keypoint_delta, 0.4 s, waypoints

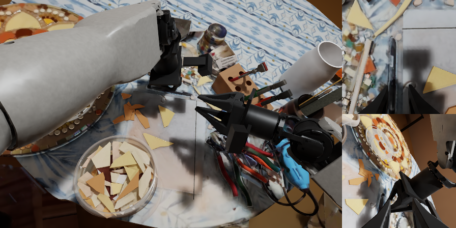R 160 453 242, -86 31 40, -1 -80 59, 26. L 119 568 351, 35 94 2, -9 5 -100, 24. Camera 629, 18 89 42, 98 -20 0

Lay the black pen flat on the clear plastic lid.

R500500500500504497500497503 L502544511497501494498501503
